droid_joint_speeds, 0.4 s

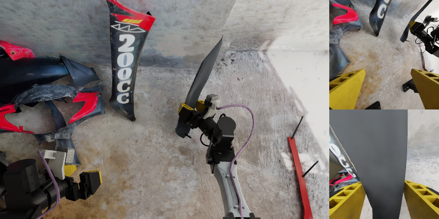R joints -2 119 79 22 -35 24, 576 -155 175, 80 54 -26, 34 -76 -55, 67. L joints 5 87 96 -72 33 -1, 340 173 299, 43 -50 -75, -14 -86 49, 94. Camera 342 -23 1026, 24 -5 -97, -1 -100 5

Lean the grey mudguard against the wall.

[0.23, 0.29, 0.52, -0.33, 0.39, -0.42, 0.72, 0.14, -0.17, 0.03, -0.23, -0.50, 0.23, 0.00]
